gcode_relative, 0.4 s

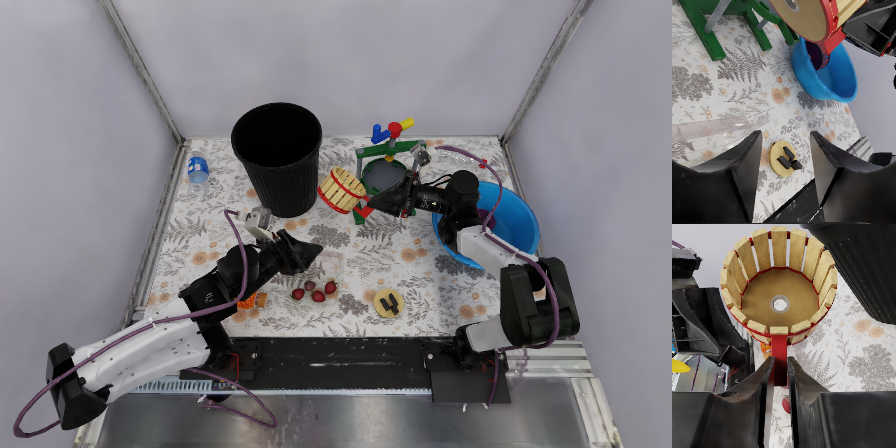R 299 -71 269, 25 97 4, 78 -17 -60, 12. L 196 73 236, 76 -62 -20, -35 -65 67, 40. Camera -177 8 961, 51 1 -86, 1 -100 -1

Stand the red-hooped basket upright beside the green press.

T1 G91 G1 X-6.1 Y-28.0 Z-39.4 A-9.1 B-6.0 C0.5 S0.4
T2 G91 G1 X-5.9 Y3.1 Z-30.1 A11.3 B4.0 C2.1 S39.9
